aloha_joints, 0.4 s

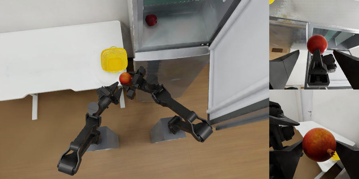R joints 33 69 38 18 -23 -9, 286 18 326, 54 82 -21, 84 -54 6, 68. L joints -25 53 10 50 23 -101, 248 58 318, 66 -74 10, 5 17 98, 86. Camera -85 14 1224, 32 -4 -95, -13 -99 0
[-0.434, 0.929, 0.167, 0.868, 0.410, -1.761, 1.00, 0.574, 1.199, 0.656, 0.312, -0.398, -0.156, 0.79]

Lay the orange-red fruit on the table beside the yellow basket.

[-0.462, 1.026, 0.213, 0.919, 0.391, -1.760, 1.00, 0.574, 1.199, 0.657, 0.312, -0.398, -0.158, 0.73]
